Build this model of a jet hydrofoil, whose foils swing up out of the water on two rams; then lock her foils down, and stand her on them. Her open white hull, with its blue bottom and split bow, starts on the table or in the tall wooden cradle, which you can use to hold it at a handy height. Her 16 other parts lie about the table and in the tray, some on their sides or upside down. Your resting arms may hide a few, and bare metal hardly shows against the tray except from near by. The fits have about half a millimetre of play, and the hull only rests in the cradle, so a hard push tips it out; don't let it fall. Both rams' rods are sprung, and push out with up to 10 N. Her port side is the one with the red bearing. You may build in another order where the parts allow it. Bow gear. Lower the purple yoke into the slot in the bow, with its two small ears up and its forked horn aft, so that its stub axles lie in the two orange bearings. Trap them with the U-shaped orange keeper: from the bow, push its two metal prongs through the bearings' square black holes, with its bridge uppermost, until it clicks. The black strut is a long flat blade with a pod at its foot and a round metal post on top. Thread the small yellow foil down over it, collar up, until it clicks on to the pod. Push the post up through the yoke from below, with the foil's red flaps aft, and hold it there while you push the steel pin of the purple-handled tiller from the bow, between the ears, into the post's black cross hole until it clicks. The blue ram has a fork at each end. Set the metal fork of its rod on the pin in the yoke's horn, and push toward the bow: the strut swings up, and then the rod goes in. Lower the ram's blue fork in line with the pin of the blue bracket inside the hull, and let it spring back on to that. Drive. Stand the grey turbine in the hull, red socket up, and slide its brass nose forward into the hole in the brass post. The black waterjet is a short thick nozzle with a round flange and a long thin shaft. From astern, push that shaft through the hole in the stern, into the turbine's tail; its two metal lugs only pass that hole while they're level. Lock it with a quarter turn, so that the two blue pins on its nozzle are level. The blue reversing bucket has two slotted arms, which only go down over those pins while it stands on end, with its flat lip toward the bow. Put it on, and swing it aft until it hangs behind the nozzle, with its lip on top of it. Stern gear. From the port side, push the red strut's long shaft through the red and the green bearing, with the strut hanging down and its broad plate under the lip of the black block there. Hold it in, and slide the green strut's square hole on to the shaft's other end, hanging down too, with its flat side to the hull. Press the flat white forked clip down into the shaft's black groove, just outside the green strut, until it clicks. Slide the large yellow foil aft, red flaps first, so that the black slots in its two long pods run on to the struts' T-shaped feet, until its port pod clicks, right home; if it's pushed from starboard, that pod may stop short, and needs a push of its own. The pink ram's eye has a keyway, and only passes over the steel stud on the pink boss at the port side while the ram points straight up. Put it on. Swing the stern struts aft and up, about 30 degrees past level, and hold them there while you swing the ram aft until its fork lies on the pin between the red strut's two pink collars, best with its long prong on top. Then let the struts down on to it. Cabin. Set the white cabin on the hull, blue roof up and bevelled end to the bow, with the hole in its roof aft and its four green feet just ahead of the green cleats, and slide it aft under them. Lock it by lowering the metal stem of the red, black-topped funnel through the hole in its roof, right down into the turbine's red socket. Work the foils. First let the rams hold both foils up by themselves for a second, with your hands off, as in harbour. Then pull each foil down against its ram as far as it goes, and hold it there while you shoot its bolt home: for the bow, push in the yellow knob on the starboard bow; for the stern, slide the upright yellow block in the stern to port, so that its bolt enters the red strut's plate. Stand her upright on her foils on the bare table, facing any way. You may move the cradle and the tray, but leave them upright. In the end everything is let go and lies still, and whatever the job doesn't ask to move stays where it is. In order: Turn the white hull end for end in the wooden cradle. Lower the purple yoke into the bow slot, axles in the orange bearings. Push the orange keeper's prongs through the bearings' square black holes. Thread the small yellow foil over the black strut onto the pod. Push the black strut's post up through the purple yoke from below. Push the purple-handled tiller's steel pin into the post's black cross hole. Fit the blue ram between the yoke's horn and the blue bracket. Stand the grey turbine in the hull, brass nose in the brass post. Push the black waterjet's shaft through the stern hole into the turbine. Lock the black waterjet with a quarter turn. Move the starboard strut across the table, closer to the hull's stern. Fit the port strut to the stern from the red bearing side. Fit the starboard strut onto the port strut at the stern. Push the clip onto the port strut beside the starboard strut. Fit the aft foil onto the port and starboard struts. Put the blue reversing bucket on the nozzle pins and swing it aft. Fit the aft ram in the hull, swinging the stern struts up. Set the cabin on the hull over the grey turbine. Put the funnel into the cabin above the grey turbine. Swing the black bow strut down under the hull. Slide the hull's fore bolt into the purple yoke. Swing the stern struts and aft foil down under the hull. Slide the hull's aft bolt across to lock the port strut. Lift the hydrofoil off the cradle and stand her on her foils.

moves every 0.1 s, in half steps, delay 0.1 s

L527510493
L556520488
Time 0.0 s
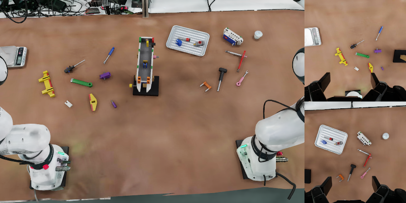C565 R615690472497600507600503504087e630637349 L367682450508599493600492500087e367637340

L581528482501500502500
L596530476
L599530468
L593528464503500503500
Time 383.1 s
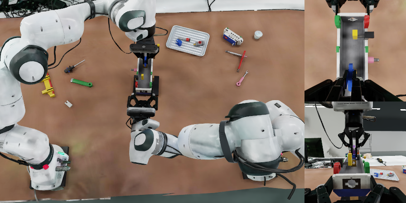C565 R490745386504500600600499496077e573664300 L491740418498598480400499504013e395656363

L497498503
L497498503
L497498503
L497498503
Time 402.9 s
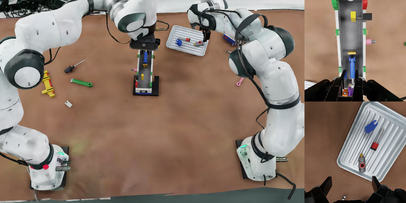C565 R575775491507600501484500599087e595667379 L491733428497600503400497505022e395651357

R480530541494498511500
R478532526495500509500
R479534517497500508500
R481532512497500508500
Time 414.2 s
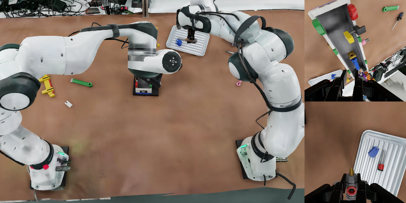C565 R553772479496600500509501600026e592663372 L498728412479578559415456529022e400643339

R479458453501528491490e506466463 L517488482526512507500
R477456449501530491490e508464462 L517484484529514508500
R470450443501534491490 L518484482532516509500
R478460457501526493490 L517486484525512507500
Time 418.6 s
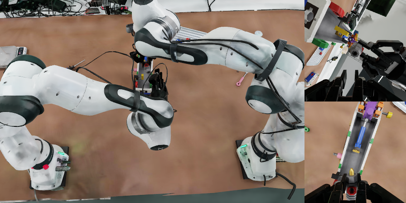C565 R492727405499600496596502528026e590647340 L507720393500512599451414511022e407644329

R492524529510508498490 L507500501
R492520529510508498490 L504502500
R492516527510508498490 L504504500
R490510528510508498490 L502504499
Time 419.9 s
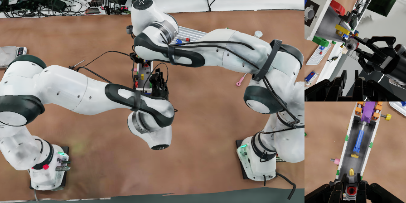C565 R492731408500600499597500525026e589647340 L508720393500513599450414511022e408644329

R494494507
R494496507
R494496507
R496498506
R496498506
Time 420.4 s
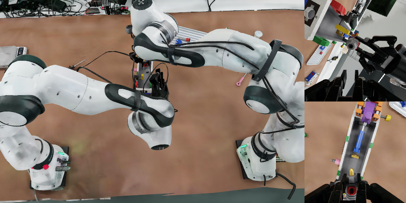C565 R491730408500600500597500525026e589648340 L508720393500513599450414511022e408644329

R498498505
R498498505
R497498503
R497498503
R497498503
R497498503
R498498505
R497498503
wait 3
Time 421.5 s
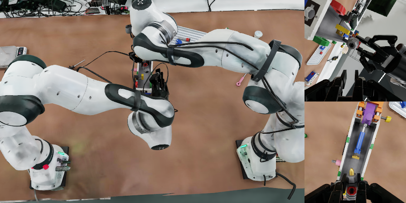C565 R491730409500600501597500525026e588648340 L508720393500513599450414511022e408644329

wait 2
R503508501
R502518499
R502526499
R502532499
R501536497
R501536497
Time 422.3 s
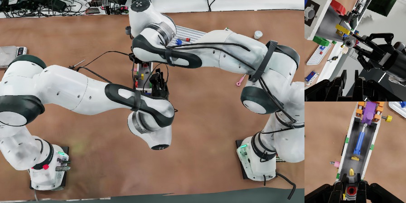C565 R491733409502600501597498525026e587649340 L508720393500513599450414511022e408644329

R501536497
R502536495
R502536495
R504536494
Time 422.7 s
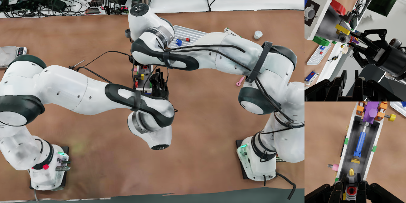C565 R490738410502600501597497525026e586650341 L508720393500513599450414511022e408644329

R503534492
R503534492
R503526492
R501524493
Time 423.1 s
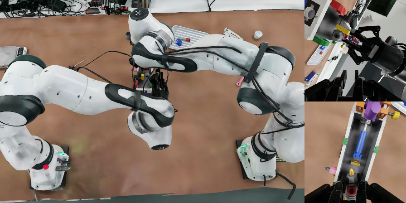C565 R491742410503600502597497524026e585651341 L508720393500513599450414511022e408644329

R501522491
R501520491
R501520491
R501522491
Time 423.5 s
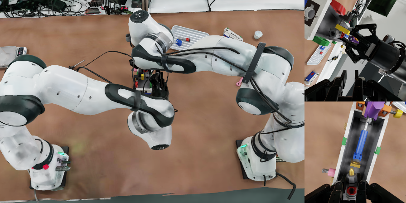C565 R491745410503600502597497524026e584651341 L508720393500513599450414511022e408644329

R501518491498506505490
R501516491498512505490
R501512491498520505490
R501508491498524505490
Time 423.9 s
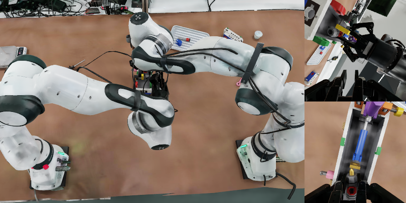C565 R491747410503600503598496521026e584651341 L508720393500513599450414511022e408644329

R501506491496526506490
R501506491496528506490
R501506491496530506490
R501506493496530506490
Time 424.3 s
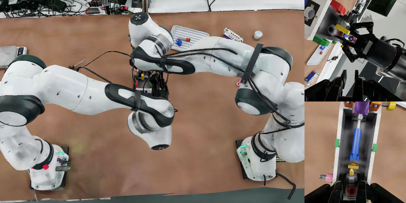C565 R491747410503600502600497509026e584651341 L508720393500513599450414511022e408644329

R501506493497522503490
R501506491497512503490
R498506490497506503490
R498504490497504503490
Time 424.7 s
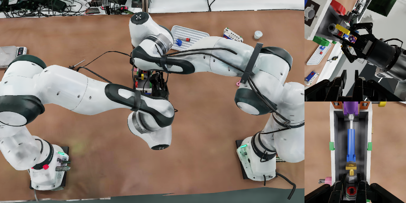C565 R491747411503600502600497499026e584652341 L508720393500513599450414511022e408644329

R498502490497504503490
R498502490498502505490
R498502490498502505490
R498502490498502505490
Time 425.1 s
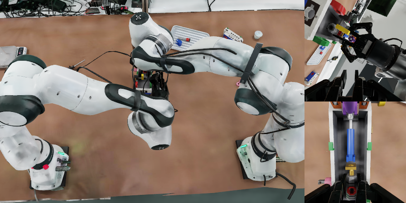C565 R491747411503600502600497498026e583652341 L508720393500513599450414511022e408644329

R498502490498502505490
R498502490498502505490
R498502490498502505490
R500502489
R503502490
R503502492
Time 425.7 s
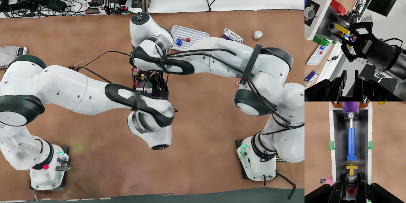C565 R490748410502600502600498497026e583652340 L508720393500513599450414511022e408644329

R504500494
R504500494
R504500494
R504500494
R504500494
R504500494
R504500494
R504500494
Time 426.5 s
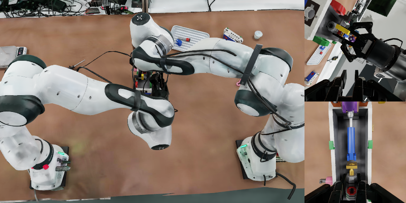C565 R490748410501600502600499497026e583651340 L508720393500513599450414511022e408644329

R504500494
R504500494
R503500497
hold
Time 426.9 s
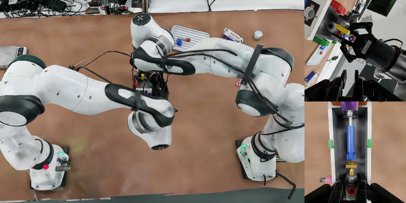C565 R491748410501600502600499497026e584651340 L508720393500513599450414511022e408644329

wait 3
R501500502497500499490
R502498504
R502498504496502500490
R502498504
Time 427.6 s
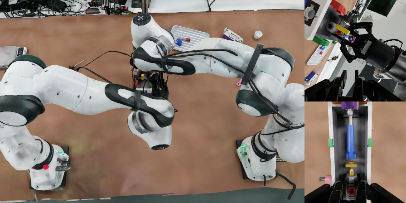C565 R491748409501600501600499497026e584651340 L508720393500513599450414511022e408644329

R502498506
R502498506
R502498506
R502498506
R502498506
R502498506
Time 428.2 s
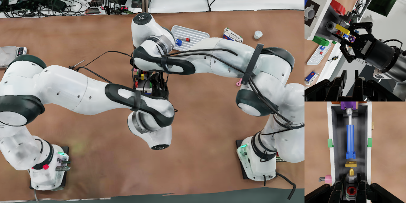C565 R491748409500600500600500497026e584651340 L508720393500513599450414511022e408644329

R500498506
R498498505
R493498505
R493498503
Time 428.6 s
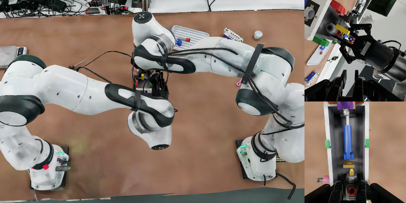C565 R492748409501600499600499496026e584651340 L508720393500513599450414511022e408644329

R493498503
R493498505
R493498503
R493498503
R493498505
R493498503
R493498503
R493498503
R493498503
R493498503
R493498505
R493498505
R494500507
R494500507
R494502507
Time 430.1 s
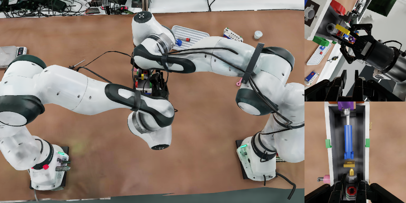C565 R491747409501600498600499496026e584651340 L508720393500513599450414511022e408644329

R492502507
R492504507
R492504507
R493504505
R493504505
R493502505
R493502505
R494502507
R496502506
R496504506
R495504504
R495504504
R495504504
R495504504
R495502504
R495502504
R495502504
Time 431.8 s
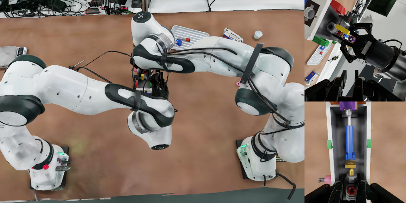C565 R491748410501600499600499497026e584651340 L508720393500513599450414511022e408644329

R497500503
R497500503
R497500503
R497500503
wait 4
R502500504
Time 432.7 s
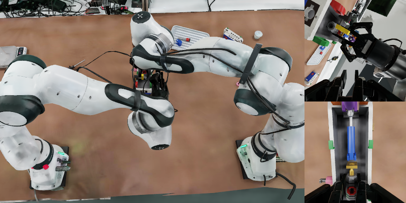C565 R490748410501600499600499497026e583652341 L508720393500513599450414511022e408644329

R502500506
R503500507
R501500508
R501500508
R501500508
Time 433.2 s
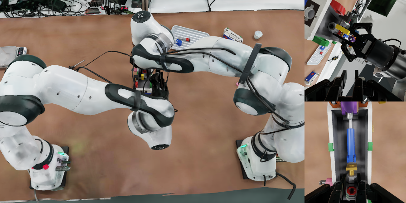C565 R490748411501600499600499496026e583652341 L508720393500513599450414511022e408644329

R500500506
R500500506
R500500506
R500500506
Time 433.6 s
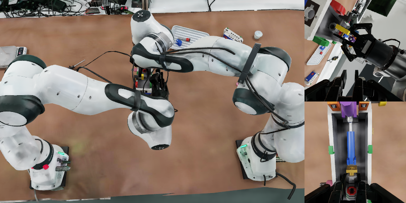C565 R490748412501600500600499496026e583652341 L508720393500513599450414511022e408644329

R500500504
hold
hold
hold
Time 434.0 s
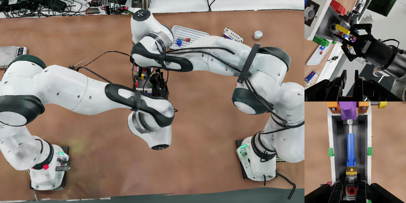C565 R491748413501600500600499496026e582653342 L508720393500513599450414511022e408644329

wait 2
R500500500
R499500503
R500500504
R499500509
R500500511
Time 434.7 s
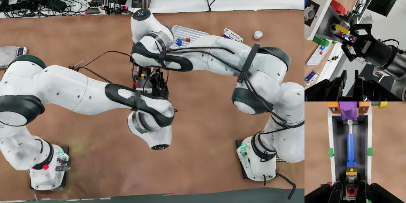C565 R491748413501600499600499497026e582653342 L508720393500513599450414511022e408644329

R500500511
R500500511
R500500511
R501500513
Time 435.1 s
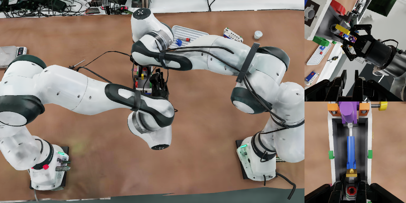C565 R491748414501600499600499497026e582653342 L508720393500513599450414511022e408644329

R500500515
R500500517
R500500517
R500500517
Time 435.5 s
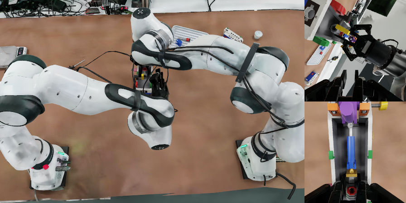C565 R491748414501600498600499497026e582654343 L508720393500513599450414511022e408644329

R500500517
R500500517
R500500517
R500500500500500500490
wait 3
R500500500500500500514
R500500500500500500509
R500500500500500500509
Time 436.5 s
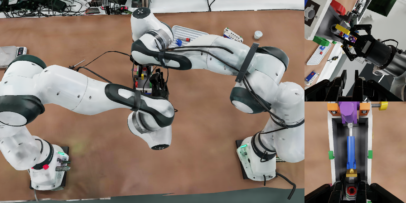C565 R491748414501600498600499497029e582654343 L508720393500513599450414511022e408644329

hold
hold
hold
R500500496
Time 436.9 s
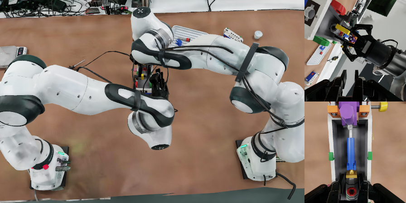C565 R491748415501600498600499497035e581654343 L508720393500513599450414511022e408644329

R500502494
R500502494
R500500494
R500500494
R500500494
R500500494
R500476494
R500450496
R498426496
R500408500
R500422500
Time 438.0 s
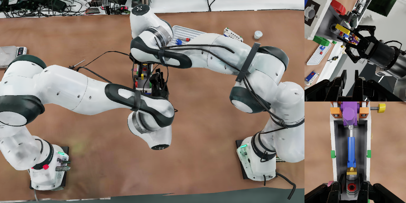C565 R490744414502600497600498497035e582654343 L508720393500513599450414511022e408644329

R506446500
R515472500
R518490501
R520494501
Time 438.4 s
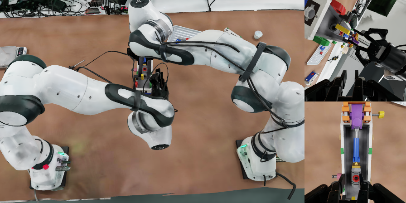C565 R488736414500600497600500498035e582653343 L508720393500513599450414511022e408644329

R518494501
R518494501
R518494501
R518494501
R518494501
R517494500
R513494499
R509494496
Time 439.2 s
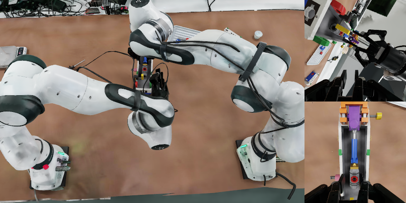C565 R489736415501600498600499498035e583653343 L508720393500513599450414511022e408644329

R509494494
R509494494
R507496495
R506496493
R506496493
R506496493
R506496493
R506496493
R506496493
R506498493
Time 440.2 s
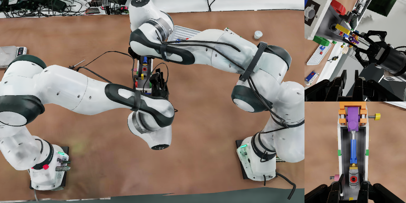C565 R490735415501600498600499497035e583653343 L508720393500513599450414511022e408644329

R504500494
R501502493
R500502494
R498502494
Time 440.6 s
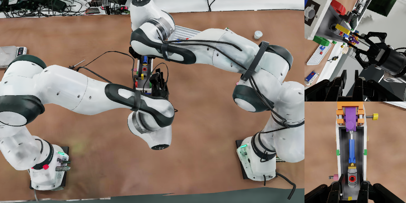C565 R491735415501600498600499497035e584652343 L508720393500513599450414511022e408644329

R498502494
R498502494 L471500509497492488527
R498502494 L442500517494484479527
R498502494 L435498520495482476526
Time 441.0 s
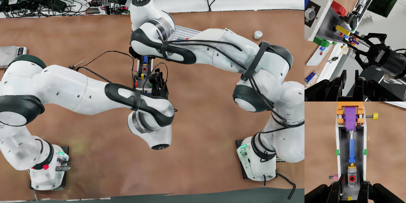C565 R491735415501600498600499497035e584652343 L507720394498514599449415511029e407644329

R498502494 L420496522495480472514
R498502496 L411498521495478467500
L420500515496482469500
L414500518496480469500
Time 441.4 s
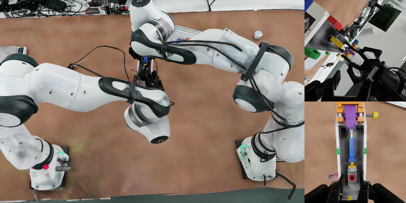C565 R491735414502600498600498497035e584652343 L496720397489520597437423508049e403641327

L409500520495478467500
L419500518497480471500
R497500503 L413498520498480468500
R497500503 L406500523497478467500
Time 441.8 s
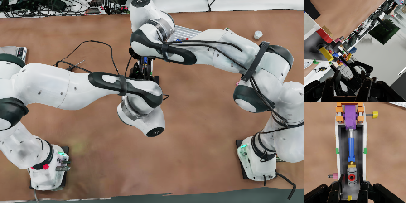C565 R491735414502600497600498497035e584652343 L485720400481526595426432503049e397638324

R497500503 L415500520497480471500
R497500503 L410498522496478469500
R497500503 L404498524497476467500
R497500503 L415498520499480470500
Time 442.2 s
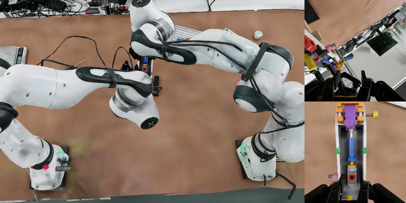C565 R491735414502600498600498497035e584652343 L474720404474533591418444497049e391636320

L408498523498478468500
L403500522495476467500
L412500518497478471500
L407498521496476469500
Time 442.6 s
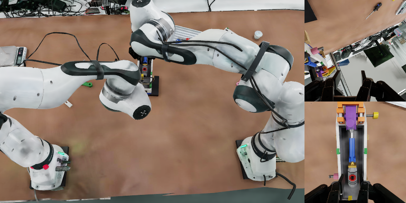C565 R491735414501600498600499497035e584652343 L462720407469540586411456489049e384634314

L403500522497476467500
L414502518497478471500
L409502520497476471500
L404502518496474469500
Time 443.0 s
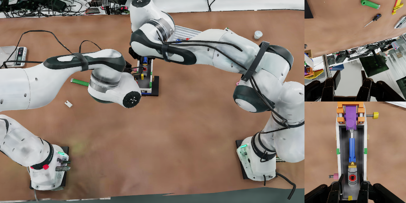C565 R491735414501600498600499497035e584652343 L451720411466548581407468480049e378633308

L415502515497478471500
L408502518496476469500
L404504518495474467500
L413504514497476471500
